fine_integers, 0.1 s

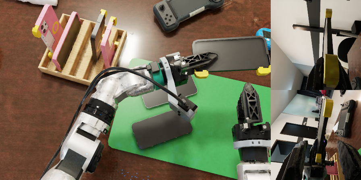R 324 -151 200, 98 20 0, 3 -13 -99, 46. L 390 -79 189, 47 -88 8, 3 -8 -100, 10. Camera 120 25 705, 31 7 -95, 22 -98 0
32364,-15076,20027,-13841,9761,-11623,4574,39024,-7865,18934,-4770,18551,-20225,1037

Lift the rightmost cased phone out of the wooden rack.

32382,-14406,20427,-13737,9513,-11476,4648,39134,-8075,19983,-4755,18144,-20577,0
